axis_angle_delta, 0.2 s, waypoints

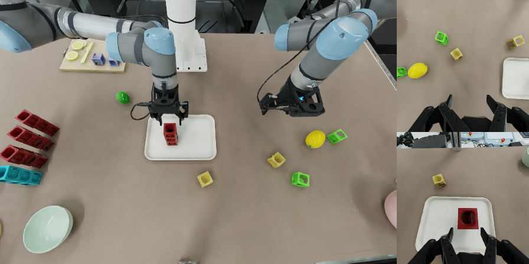R 500 -55 112, 31 -1 -95, -2 -100 1, 72. L 503 335 181, 0 0 -100, -1 -100 0, 88. Camera 804 10 700, -41 7 -91, 5 100 5

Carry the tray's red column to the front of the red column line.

right position: -1.7 0.0 -1.4; rotation: -0.03 -1.00 -0.03 11.7; gripper: 7.2
left position: 0.0 0.0 0.0
